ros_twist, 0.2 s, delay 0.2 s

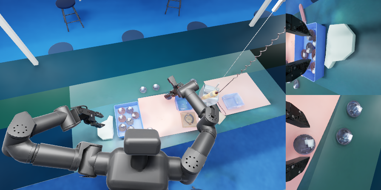R 637 -203 65, 34 28 -90, 64 -77 1, 74. L 306 286 164, 17 -47 -87, 94 35 0, 61. Camera -90 -11 1272, 50 2 -87, 8 -100 2

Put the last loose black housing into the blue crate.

right_twist: {linear: {x: -0.002, y: 0.002, z: -0.041}, angular: {x: 0.01, y: -0.01, z: 0.00}}
right_gripper: {position: 0.075}
left_twist: {linear: {x: 0.000, y: 0.000, z: 0.000}, angular: {x: 0.00, y: 0.00, z: 0.00}}
left_gripper: {position: 0.060}
